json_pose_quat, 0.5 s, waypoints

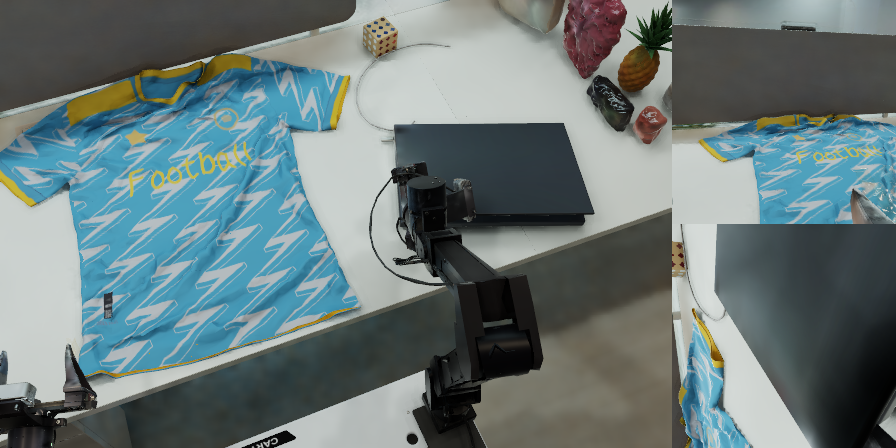R 360 -397 89, 76 -25 -60, -62 0 -79, 88. L 242 259 216, 96 -26 12, -27 -96 2, 88. Camera -212 -16 1115, 47 -19 -86, -37 -93 0
{"right": {"position": [0.360, -0.397, 0.089], "rotation": [0.225, -0.590, 0.671, -0.388], "gripper": 0.088}, "left": {"position": [0.242, 0.259, 0.216], "rotation": [0.107, 0.657, -0.081, 0.742], "gripper": 0.088}}

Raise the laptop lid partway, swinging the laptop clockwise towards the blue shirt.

{"right": {"position": [0.302, -0.428, 0.122], "rotation": [0.223, -0.515, 0.676, -0.477]}}
